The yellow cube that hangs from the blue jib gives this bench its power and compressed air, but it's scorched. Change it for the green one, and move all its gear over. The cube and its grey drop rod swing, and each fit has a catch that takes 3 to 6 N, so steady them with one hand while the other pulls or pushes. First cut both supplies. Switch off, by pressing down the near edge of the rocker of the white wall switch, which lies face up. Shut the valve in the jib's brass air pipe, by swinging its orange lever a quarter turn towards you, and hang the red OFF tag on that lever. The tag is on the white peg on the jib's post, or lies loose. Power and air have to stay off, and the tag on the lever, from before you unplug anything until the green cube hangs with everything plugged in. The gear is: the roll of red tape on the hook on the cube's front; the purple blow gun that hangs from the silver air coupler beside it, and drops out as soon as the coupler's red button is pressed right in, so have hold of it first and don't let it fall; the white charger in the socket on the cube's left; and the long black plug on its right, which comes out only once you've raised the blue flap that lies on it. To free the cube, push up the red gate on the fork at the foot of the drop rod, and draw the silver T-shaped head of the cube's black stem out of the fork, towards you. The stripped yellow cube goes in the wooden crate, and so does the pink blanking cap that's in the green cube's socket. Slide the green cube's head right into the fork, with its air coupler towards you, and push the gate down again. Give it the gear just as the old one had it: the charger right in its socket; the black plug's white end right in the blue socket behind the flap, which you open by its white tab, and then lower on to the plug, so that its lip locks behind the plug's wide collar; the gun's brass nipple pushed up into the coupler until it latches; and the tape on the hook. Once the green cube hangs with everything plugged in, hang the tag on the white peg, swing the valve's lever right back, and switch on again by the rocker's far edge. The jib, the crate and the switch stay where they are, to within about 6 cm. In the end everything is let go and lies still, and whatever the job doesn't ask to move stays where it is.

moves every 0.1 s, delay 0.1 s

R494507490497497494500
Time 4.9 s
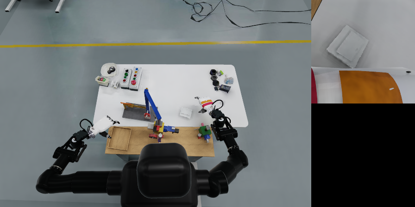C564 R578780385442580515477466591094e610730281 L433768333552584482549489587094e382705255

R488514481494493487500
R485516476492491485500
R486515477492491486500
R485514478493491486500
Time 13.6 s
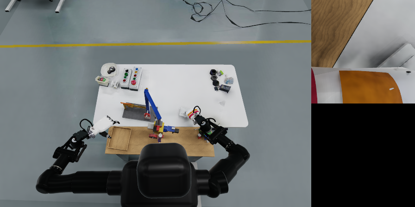C564 R567798365482597486448503586094e609724287 L433768333552584482549489587094e382705255

R500492500
R500493501
R501497501
hold
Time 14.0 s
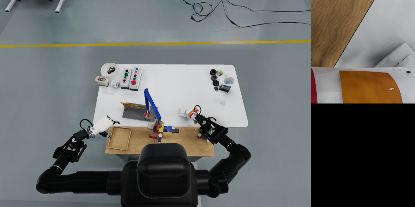C564 R567795365482597486448503586094e610723287 L433768333552584482549489587094e382705255

hold
hold
L501500506500499502500
L502501512499498503500
L504499515500498503500
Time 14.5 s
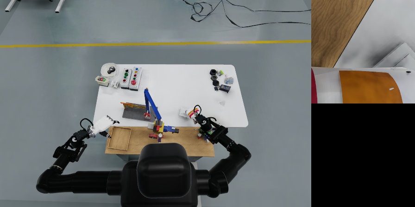C564 R567795365482597486448503586094e610723287 L433769334550585481548491587094e382706255

L504499516500497503500
L504499515500497503500
L505499515500498503500
L504499515500498503500
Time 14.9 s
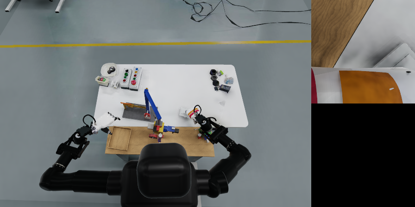C564 R567795365482597486448503586094e610723287 L434769341545587482544495590094e383710258

L504499514500498503500
L503499514500498503500
L503499515500498503500
L503499516500497503500
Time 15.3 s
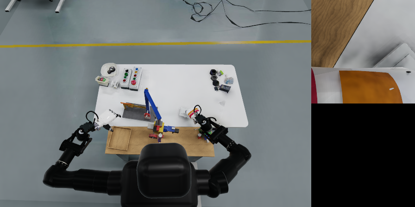C564 R567795365482597486448503586094e610723287 L435770346541590483542498591094e384714262

L504499516500497503500
L504499516500498504500
L504499516500498504500
L505498516500497503500
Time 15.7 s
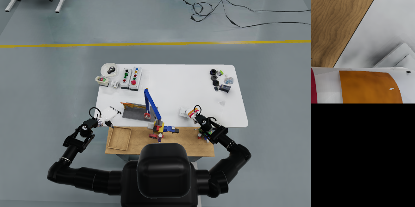C564 R567795365482597486448503586094e610723287 L435770352536592483538502593094e385718267

L504499514500498502500
L504499514500498503500
L503500515500497504500
L504499516500498503500
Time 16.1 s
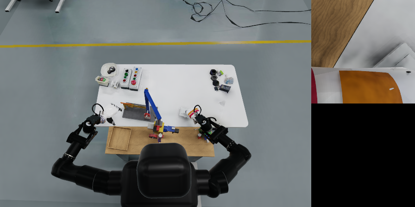C564 R567795365482597486448503586094e610723287 L436771358532593484534504594094e387721272

L504499516500498503500
L504498516500498503500
L505499516500498503500
L504499516500497504500
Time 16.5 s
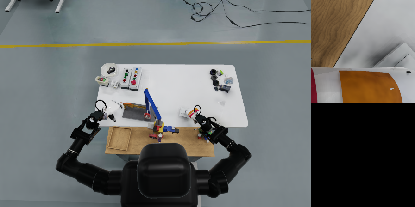C564 R567795365482597486448503586094e610723287 L436771364528595484530507595094e390723278

L505499514500498503500
L505499514500498503500
L503500515499497503500
L504499516500498503500
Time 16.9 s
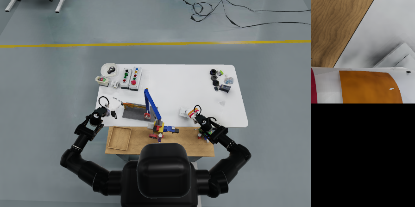C564 R567795365482597486448503586094e610723287 L437772370523596484526510596094e393724283

L504499516500498504500
L505499515499497504500
L505499515500497503500
L505499516500498503500
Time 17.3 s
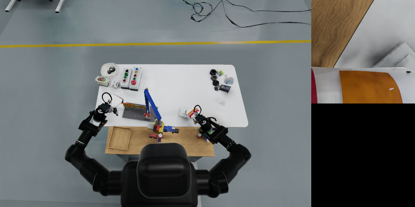C564 R567795365482597486448503586094e610723287 L438772376518597484521512597094e397725289

L504500513499498503500
L504504507
L502511502
L500515499
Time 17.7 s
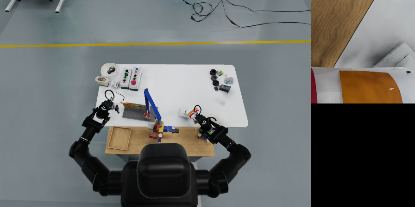C564 R567795365482597486448503586094e610723287 L439773379516597484519513597094e400726293

L500514498
L499509493e495498495
L498504488e491496491
L494499487
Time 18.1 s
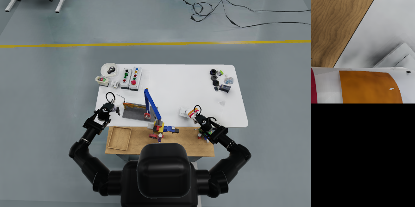C564 R567795365482597486448503586094e610723287 L439777377516597483519513597094e399726291

L495501489
L497503488
L499503485
L500503483
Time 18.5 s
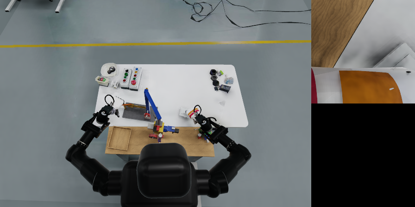C564 R567795365482597486448503586094e610723287 L438777372516597485519512597094e396726287

L499503487
L501503487
L503503485
L505503484
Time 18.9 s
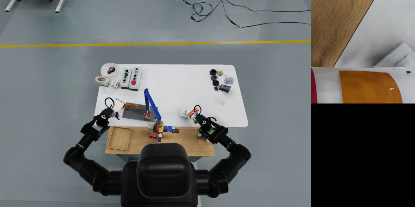C564 R567795365482597486448503586094e610723287 L440777367516598485519512597094e395726284

L504503488
L505503489
L508503487
L510503486
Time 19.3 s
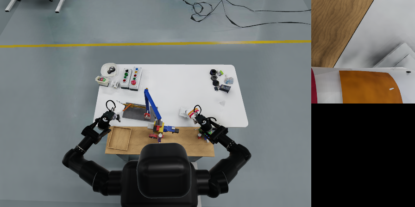C564 R567795365482597486448503586094e610723287 L442777363516598485519512597094e394727282

L508503489
L509503491
L510503492
L511503492
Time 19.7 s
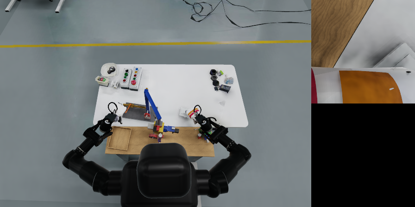C564 R567795365482597486448503586094e610723287 L445777360516598485519512598094e394729282

L511503493
L509503494
L507503495e499496502
L503503496e498495502
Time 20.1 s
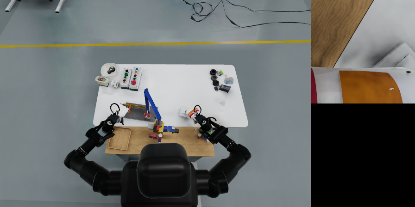C564 R567795365482597486448503586094e610723287 L448777359516598485518512598094e395730282

L503502497
L500501497
L498500498
L497499499
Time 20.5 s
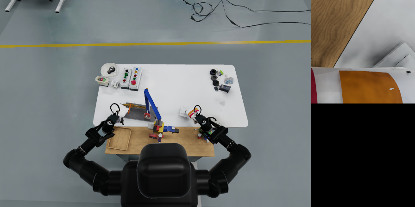C564 R567795365482597486448503586094e610723287 L448777359516598484519513597094e394728282

L497499500
L494489502
L492478503
L494483503
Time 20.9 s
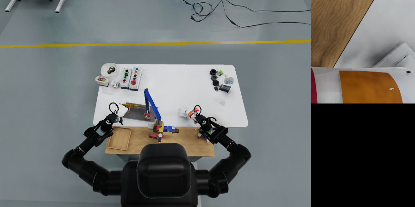C564 R567795365482597486448503586094e610723287 L446773359516597483519514597094e394727282

L498494502
hold
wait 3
L506501500502499497489
L512502501503498493489
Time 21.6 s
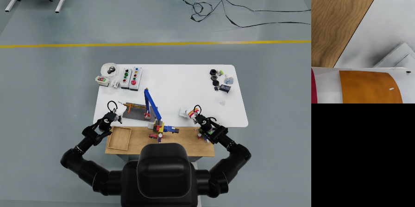C564 R567795365482597486448503586094e610723287 L446771360517597485518512598089e393726282

L516503499503498491500
L513503499502498493500
L514503499502498493488
L515502501503498492488
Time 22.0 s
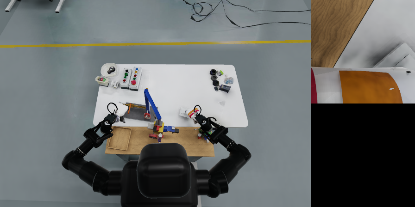C564 R567795365482597486448503586094e610723287 L451772361528596490516505599078e394729280

L516503500503498491500
L513503500503498492500
L514503499502498493489
L515503500502498492489
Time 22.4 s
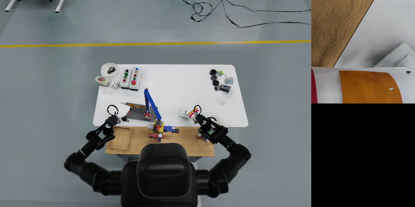C564 R567795365482597486448503586094e610723287 L456773361538592495513499599066e395733279

L516502500503498491500
L513502500503497493500
L513503500503497493488
L516502500503498491488
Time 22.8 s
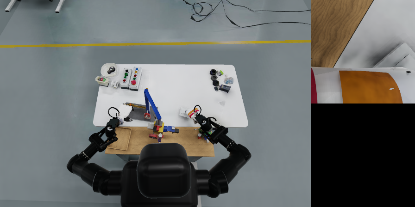C564 R567795365482597486448503586094e610723287 L462773362548588502509493599056e398738277

L516503500503498491500
L513503500502498493500
L513503500502498493488
L514503501503497492488
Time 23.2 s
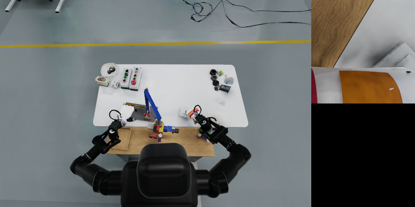C564 R567795365482597486448503586094e610723287 L468773363558581507506487599043e401743275

L515504500502497491500e513518491
L513504499502498492500e513517491
L514505499502498492491
L514506500502497491490
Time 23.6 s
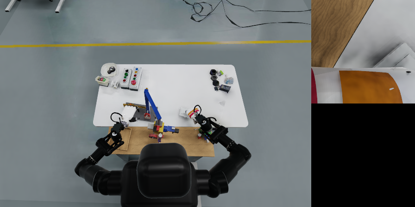C564 R567795365482597486448503586094e610723287 L473774363566574513500482598034e405748272

L515506500503497490500
L511505500502498493500
L506509500501498494500
L503512502501498494500
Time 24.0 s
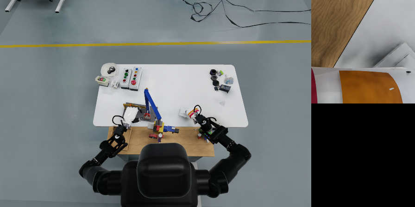C564 R567795365482597486448503586094e610723287 L477776364573566518495478598029e409752270

L502515501500498494500
L502512502501498494500
L502511501501498495500
L502510500501499496500
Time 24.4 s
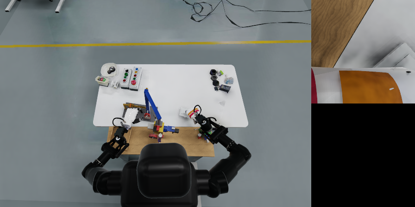C564 R567795365482597486448503586094e610723287 L478781365577560521491478597029e412755269

L504508500
L505506501
L506504502
L506502502
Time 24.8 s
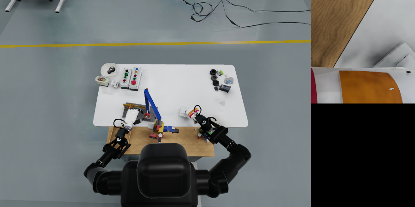C564 R567795365482597486448503586094e610723287 L479784365578558521490478597029e414756268

L505502501
L505502501
L503502501
L503501502
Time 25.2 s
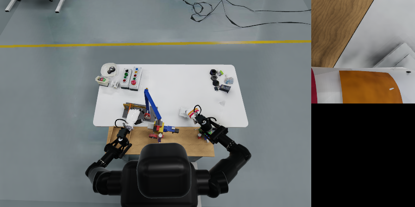C564 R567795365482597486448503586094e610723287 L481785366579558521490478597029e415757269

L503501502
L504501501
L504501501
L504502501
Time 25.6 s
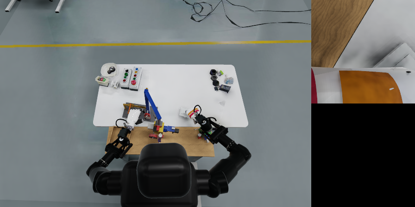C564 R567795365482597486448503586094e610723287 L482786366579558521490478597029e416757270

L504502501
L504501501
L504501502
L503501502
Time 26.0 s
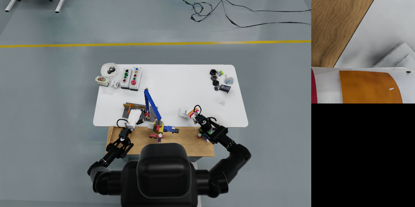C564 R567795365482597486448503586094e610723287 L483787366579558521490478597029e418758270

L503501501
L502500501500499500473
L501500501500499500473
L501499500500500499494
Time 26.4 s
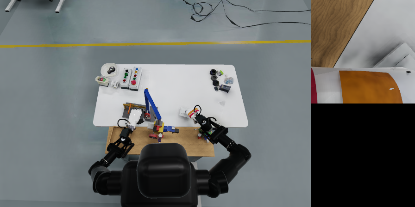C564 R567795365482597486448503586094e610723287 L484787367578558522489478597010e419758271

L501499500500500499494
L500500500500500500494
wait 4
L500496500
L499492500
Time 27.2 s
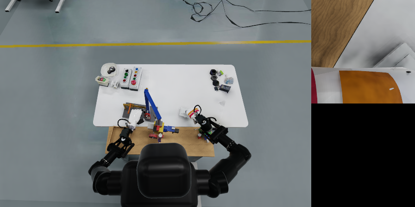C564 R567795365482597486448503586094e610723287 L484787367579558522489478597010e418758270

L498493495
L497497491
L497500487
L497501485
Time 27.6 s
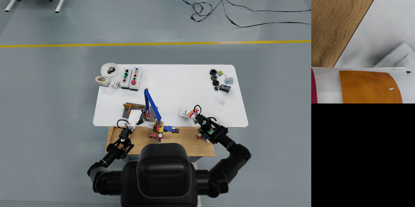C564 R567795365482597486448503586094e610723287 L484785364579558522489478597010e417758269

L497501489
L497501490
L497500487
L498500490e491496496
